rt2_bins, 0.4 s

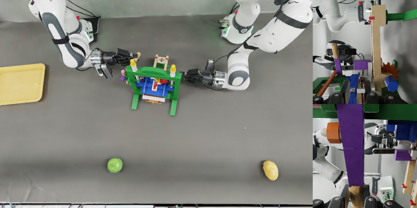R 281 -101 216, -2 100 0, 2 0 -100, 20. L 342 142 120, -17 -99 0, 1 0 -100, 22. Camera 827 39 1061, -32 -4 -95, 0 100 -4

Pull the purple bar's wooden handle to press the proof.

0 128 128 128 128 128 129 255 128 128 128 128 128 128 189
